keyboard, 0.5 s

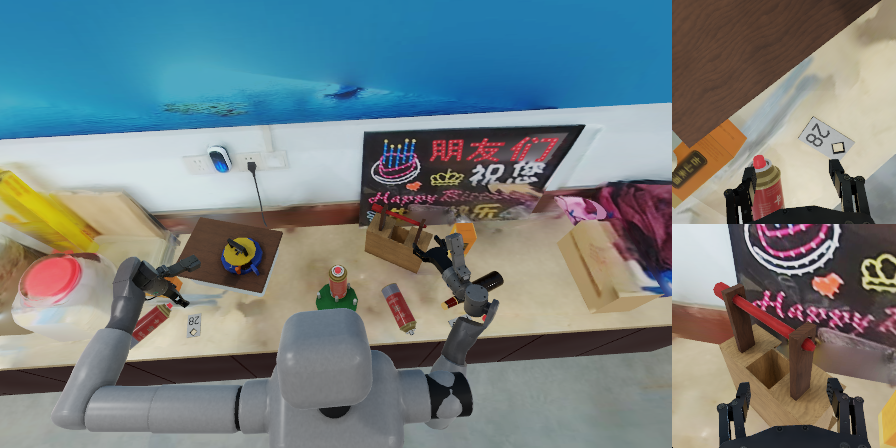R 276 976 568, -34 28 90, 94 0 35, 72. L -553 1098 440, 1 98 19, 71 13 -70, 71. Camera 1249, -2 83 55, 100 2 0

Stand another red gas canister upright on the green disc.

L> a84 f51 s27 k3 q3 j11
